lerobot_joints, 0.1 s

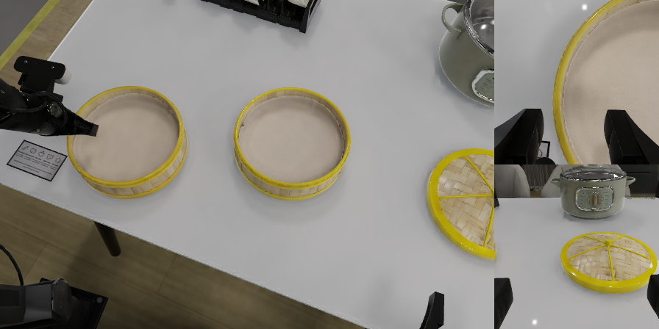R joints -1 -1 2 3 10 1, 176 -284 155, 98 2 -19, 2 -100 -1, 90. L joints 27 89 -49 -20 36 38, 297 405 90, 44 3 -90, 4 -100 -2, 41. Camera 17 -22 737, 42 14 -90, 32 -95 0
{"right_j1.pos": -1.3, "right_j2.pos": -0.9, "right_j3.pos": 1.8, "right_j4.pos": 3.4, "right_j5.pos": 10.5, "right_j6.pos": 1.4, "right_grip.pos": 100, "left_j1.pos": 27.0, "left_j2.pos": 89.3, "left_j3.pos": -49.2, "left_j4.pos": -19.9, "left_j5.pos": 36.3, "left_j6.pos": 37.8, "left_grip.pos": 46}

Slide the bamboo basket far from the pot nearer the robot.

{"right_j1.pos": -1.3, "right_j2.pos": -0.9, "right_j3.pos": 1.8, "right_j4.pos": 3.4, "right_j5.pos": 10.5, "right_j6.pos": 1.4, "right_grip.pos": 100, "left_j1.pos": 27.7, "left_j2.pos": 89.8, "left_j3.pos": -51.9, "left_j4.pos": -22.2, "left_j5.pos": 38.5, "left_j6.pos": 39.7, "left_grip.pos": 45}
